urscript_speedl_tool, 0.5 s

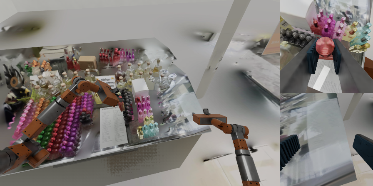R 411 744 535, 3 66 75, 100 -3 -2, 88. L -124 606 557, 55 77 33, 51 0 -86, 19. Base. Camera 843, 0 71 71, 100 0 0

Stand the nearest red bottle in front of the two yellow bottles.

speedl(in_tool([0.000, 0.000, 0.000, 0.00, 0.00, 0.00]), a=5) # right
rq_move(0) # right
speedl(in_tool([-0.146, -0.211, -0.050, 0.39, 0.01, -0.47]), a=5) # left
rq_move(254) # left
set_base([0.000, 0.000, 0.000])
